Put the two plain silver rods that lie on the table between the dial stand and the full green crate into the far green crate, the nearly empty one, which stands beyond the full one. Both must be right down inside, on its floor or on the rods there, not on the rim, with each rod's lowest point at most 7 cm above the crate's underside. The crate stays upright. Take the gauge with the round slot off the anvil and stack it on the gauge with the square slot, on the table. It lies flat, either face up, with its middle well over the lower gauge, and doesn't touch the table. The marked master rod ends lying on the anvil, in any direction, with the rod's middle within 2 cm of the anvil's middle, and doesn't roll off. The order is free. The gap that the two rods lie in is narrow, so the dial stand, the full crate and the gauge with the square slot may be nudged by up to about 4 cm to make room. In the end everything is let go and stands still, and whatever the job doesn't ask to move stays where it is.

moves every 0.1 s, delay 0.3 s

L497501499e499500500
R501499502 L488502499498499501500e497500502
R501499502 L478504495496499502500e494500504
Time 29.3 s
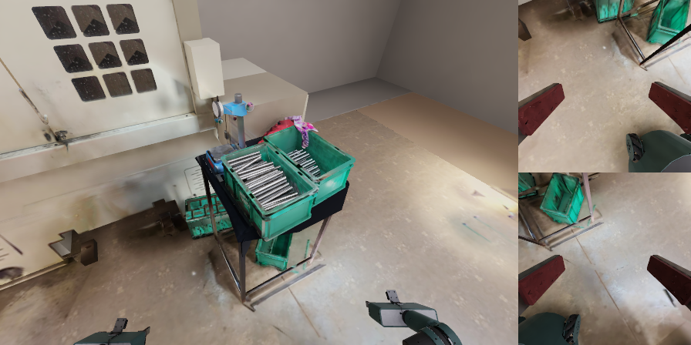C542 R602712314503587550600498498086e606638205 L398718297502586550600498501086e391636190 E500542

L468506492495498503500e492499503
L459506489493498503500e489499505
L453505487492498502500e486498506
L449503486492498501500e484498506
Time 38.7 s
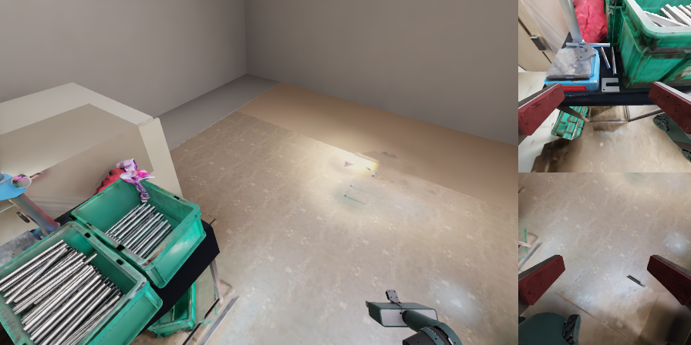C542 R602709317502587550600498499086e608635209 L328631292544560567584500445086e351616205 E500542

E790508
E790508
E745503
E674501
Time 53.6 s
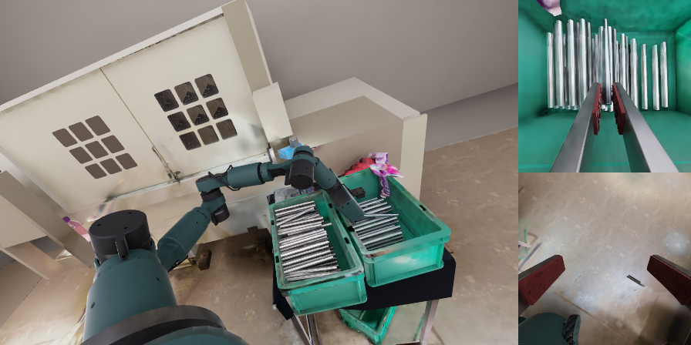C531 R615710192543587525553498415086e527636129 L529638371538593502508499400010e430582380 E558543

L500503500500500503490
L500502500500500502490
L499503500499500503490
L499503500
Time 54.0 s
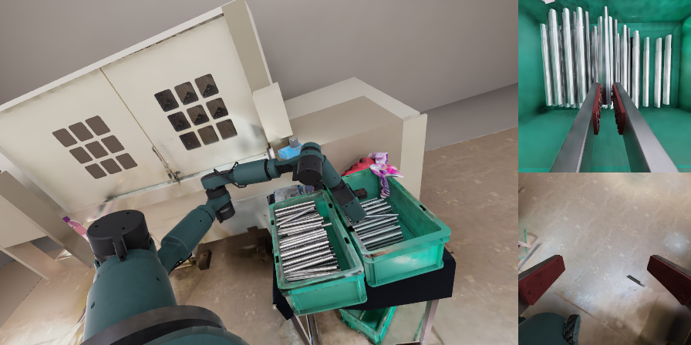C531 R615710192543587525553498415086e527636129 L529640371533594502507500400010e434582380 E558543

L499502500500500502490
L499502500500500503490
L499503500
L500503500500500502490
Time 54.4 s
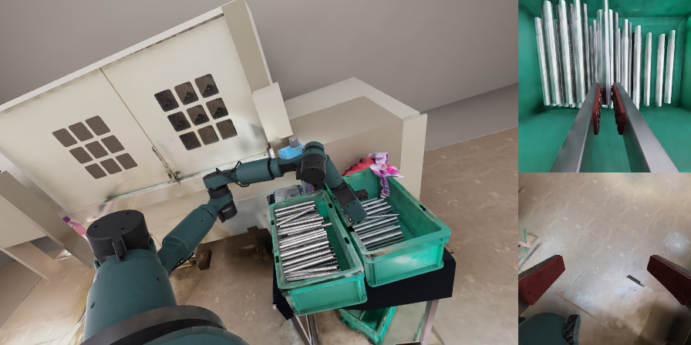C531 R615710192543587525553498415086e527636129 L529641372529596502507499400010e435581380 E558543

L500502500500500503490
L499502500
L499502500500500502490
hold
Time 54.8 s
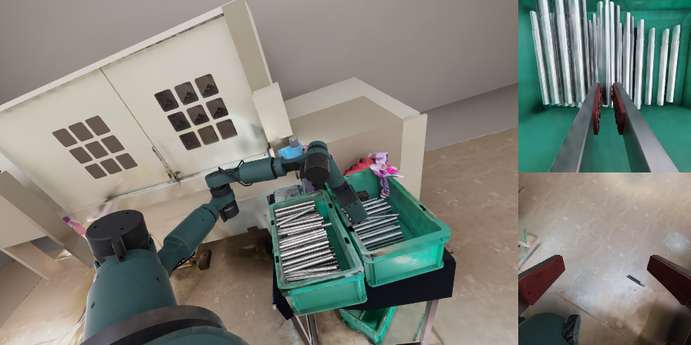C531 R615710192543587525553498415086e527636129 L528642372526597502507500400010e437581380 E558543

hold
hold
hold
L500500500500500500514
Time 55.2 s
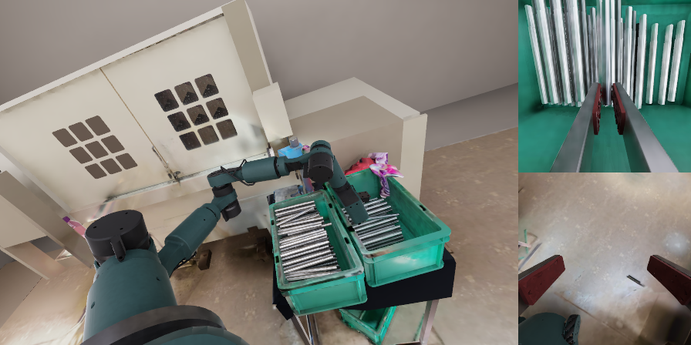C531 R615710192543587525553498415086e527636129 L528642372524597502507500400010e439581379 E558543

L500500500500500500507
hold
hold
hold
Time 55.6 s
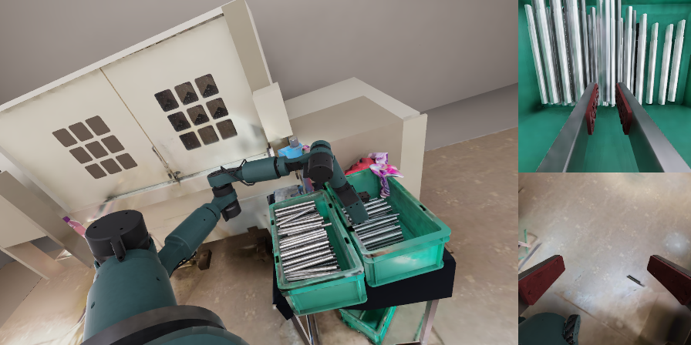C531 R615710192543587525553498415086e527636129 L528643372524597502507500400019e439581379 E558543

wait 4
L501494500
L502488500
L502488500
L502488500500500497500
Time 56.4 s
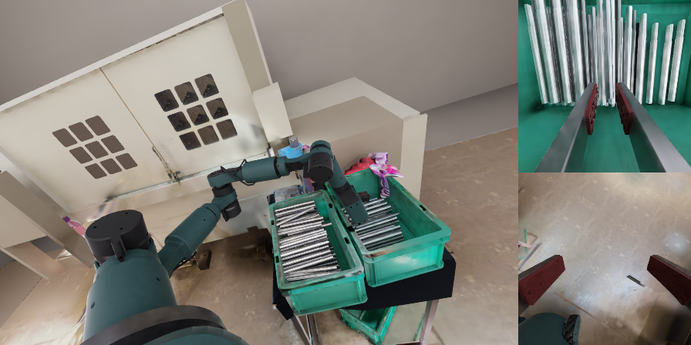C531 R615710192543587525553498415086e527636129 L528641372524597502507500400017e439580380 E558543

L502487500500499495500
L501489500500499496500
L501489501501500496500
L502487501501500494500
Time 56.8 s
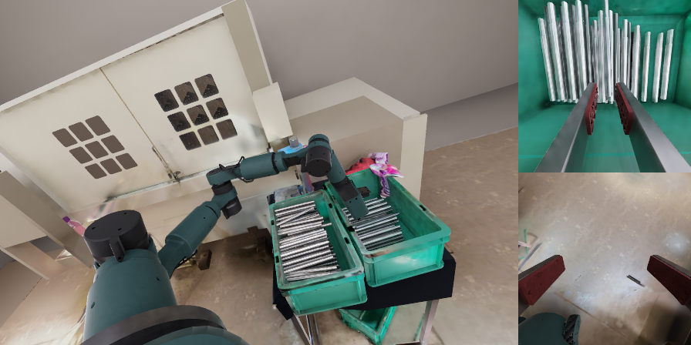C531 R615710192543587525553498415086e527636129 L529637372527596502508499400017e438579380 E558543

L501489500500500495500
L500488501500500495500
L501486500501500494500
L501489500501500495500
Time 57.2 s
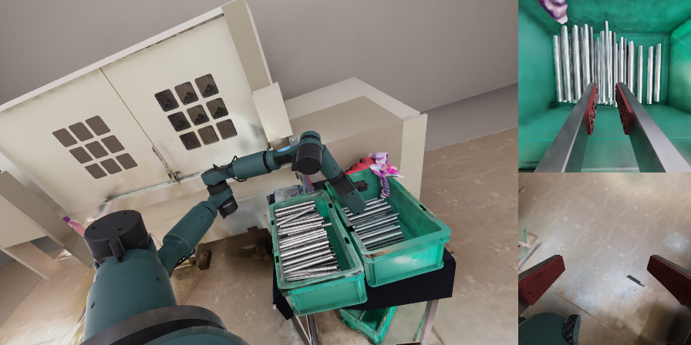C531 R615710192543587525553498415086e527636129 L529631372534594502508500400017e434579381 E558543

L500496501
L500499501
hold
hold
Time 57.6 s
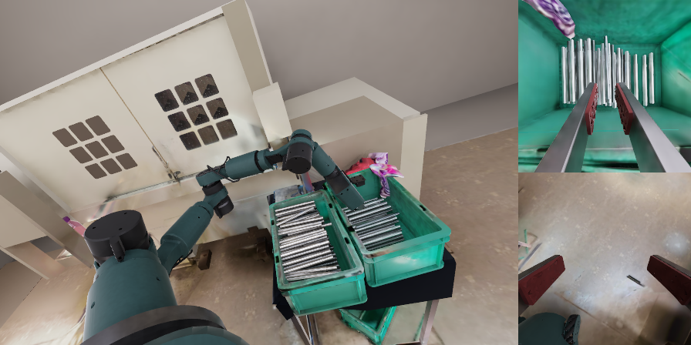C531 R615710192543587525553498415086e527636129 L530627372540592503508500400017e431578382 E558543

L498498502e497498501
L491492508501501500500e490492503
L482484517503501499500e480485506
L474476524504501498500e469478506
L466471526505502498500e461474505
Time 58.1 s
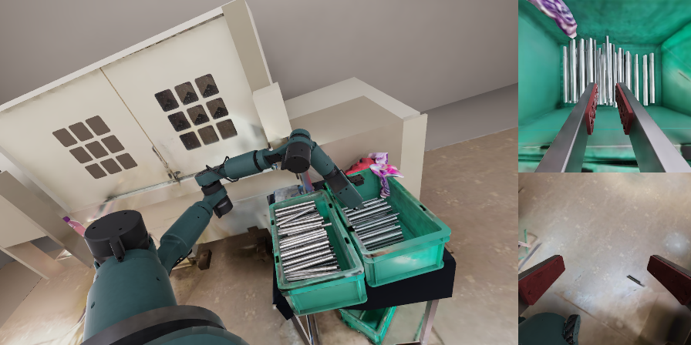C531 R615710192543587525553498415086e527636129 L527625375540591504507501400017e426575383 E558543

L458468526504501498500e453473501
L452468523503501498500e446475496
L449469518502501496500e442479489
L448472510500500494500e438486482
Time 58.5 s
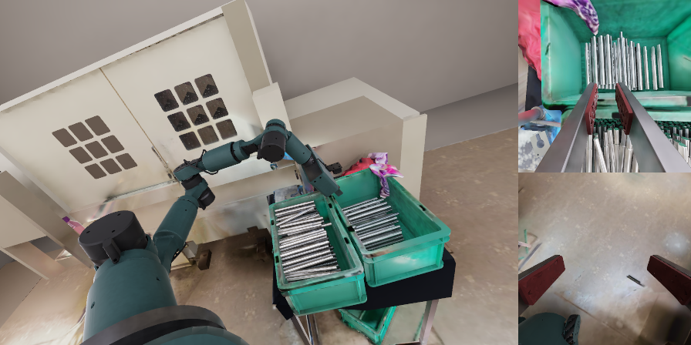C531 R615710192543587525553498415086e527636129 L514614384543590507505506400017e412567383 E558543

L449476503499499493500e439494476
L453480495498500492500e444503471
L459484487496500491500e449511467
L468487481495501490500e457516466
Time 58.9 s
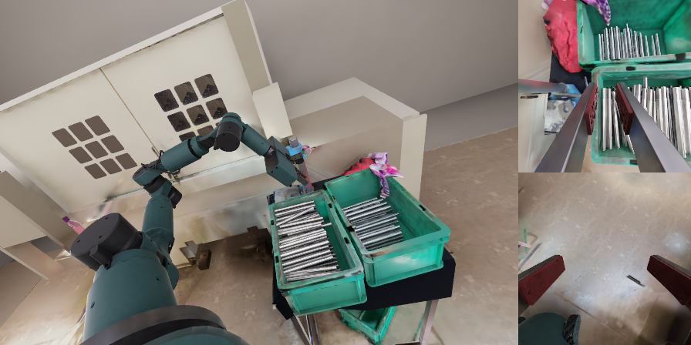C531 R615710192543587525553498415086e527636129 L492603388549587507503506400017e388561377 E558543

L476489479496501489500e465521466
L483491479496501489500e472523468
L489493481496501490500e480521473
L493494485497501492500e487517480
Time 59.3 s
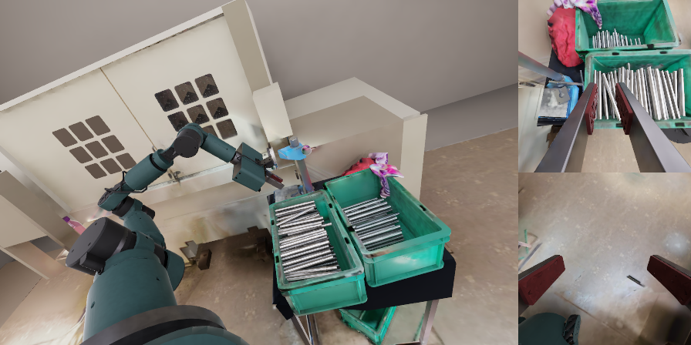C531 R615710192543587525553498415086e527636129 L477597380563578500501499400017e367567363 E558543

L497496491498501495500e493511488
L499499497e498504496
hold
hold
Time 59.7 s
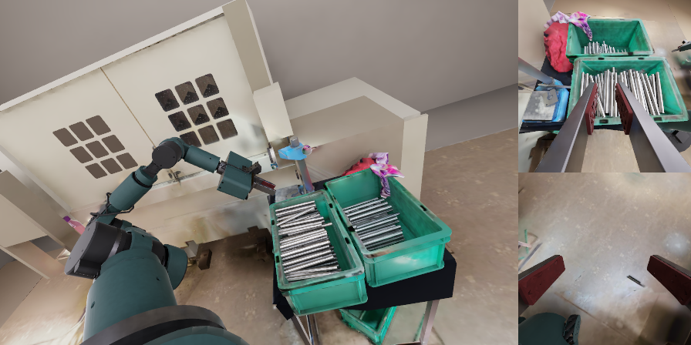C531 R615710192543587525553498415086e527636129 L474595374570572496500494400017e361573356 E558543

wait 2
L500501503500498500500e500501500
L498504510498494501500e501503500
L495507519494490501500e502507500
L493512527491485501500e503511499
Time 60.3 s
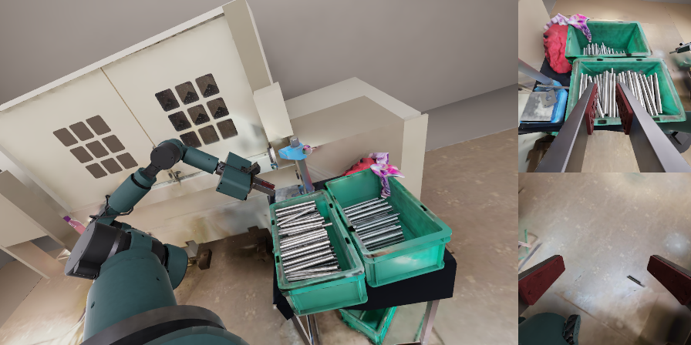C531 R615710192543587525553498415086e527636129 L474595374570571496500494400017e361574355 E558543

L492517533489480501500e504514499
L491521536487478501500e506517499
L490527537485476501500e509520500
L491532536483474501500e511523501
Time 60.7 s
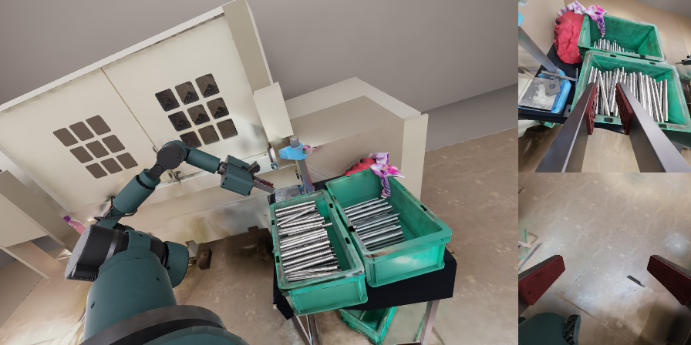C531 R615710192543587525553498415086e527636129 L472601385569573503523482404017e362578355 E558543

L494536533482474501500e515525503
L498540529482475502500e519526504
L503543523481476502500e522526506
L508543517482477502500e524525507
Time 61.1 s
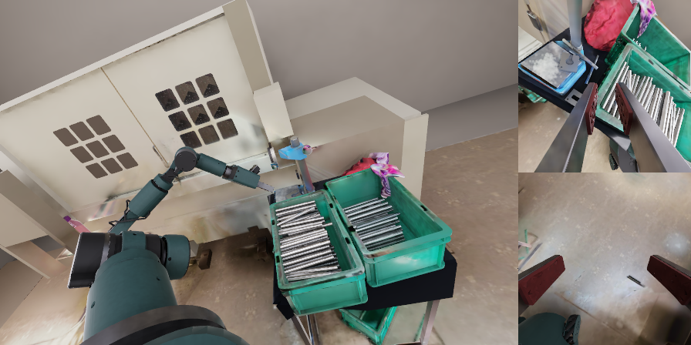C531 R615710192543587525553498415086e527636129 L468617402563577509561459432017e368589356 E558543

L514542511483479503500e527524508
L520539506484481504500e530521509
L523536502486483504500e531518510
L526531499488486504500e530516509
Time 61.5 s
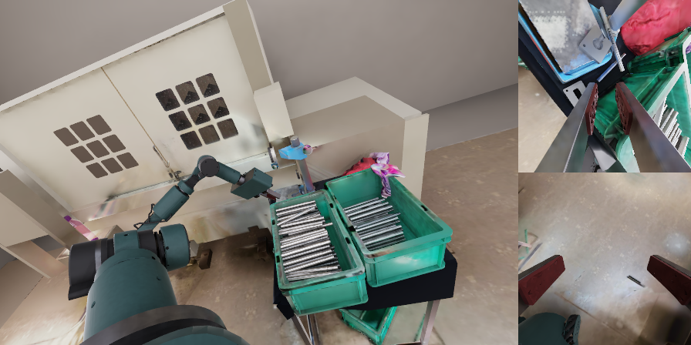C531 R615710192543587525553498415086e527636129 L472637409555583508581449471017e379598359 E558543

L526524498491489504500e529512509
L525517497494491503500e526509507
L522513496495493503500e521507506
L516509497497495502500e517504505
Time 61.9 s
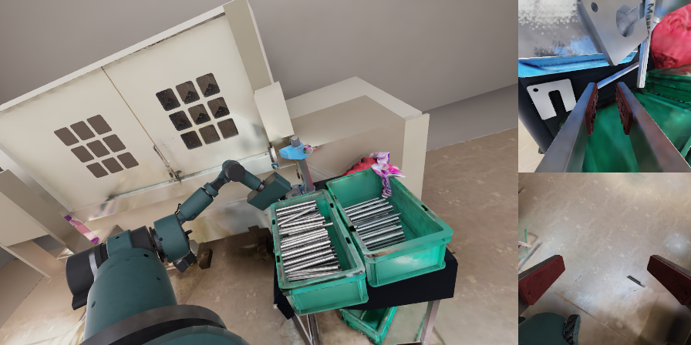C531 R615710191543587525553498415086e527636129 L482649408548588504588452497017e391605362 E558544

L510503499e509502502
L504501500e504501501
hold
hold
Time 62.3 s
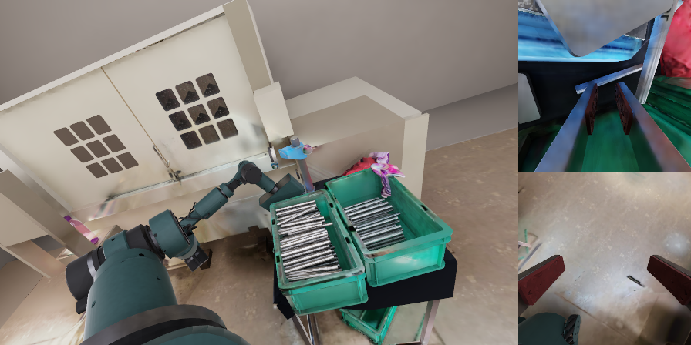C531 R615710191543587525553498415086e527636129 L488653407545589504589455504017e396607363 E558544

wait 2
L502502500
L503505500500502500500
L503506500
L502506500501501499500
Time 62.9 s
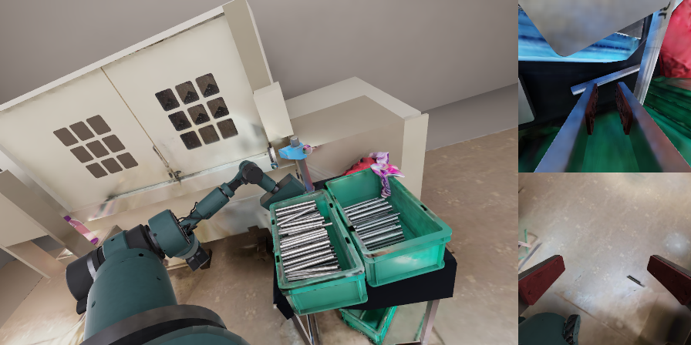C531 R615710192543587525553498415086e527636129 L488654407545589504589455503017e397607363 E558544

L501506500
L500507499
L500504499
hold
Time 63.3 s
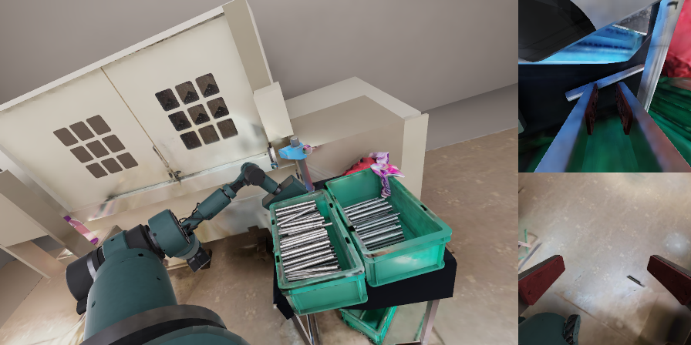C531 R615710192543587525553498415086e527636129 L489656407546589504589454502017e398608363 E558544

L497501499
L493501498
L492500498
L492501498
